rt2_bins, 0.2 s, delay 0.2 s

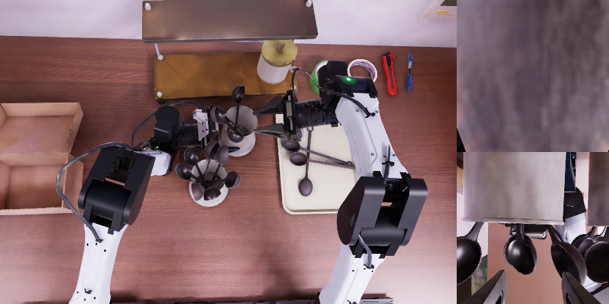R 432 -106 175, 0 91 -41, -100 -2 -2, 41. L 450 -57 50, 8 -99 -6, -100 -8 0, 84. Camera 150 2 864, 29 -5 -96, -1 -100 5

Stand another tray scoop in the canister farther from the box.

0 126 122 125 112 108 145 140 128 128 128 128 128 128 65
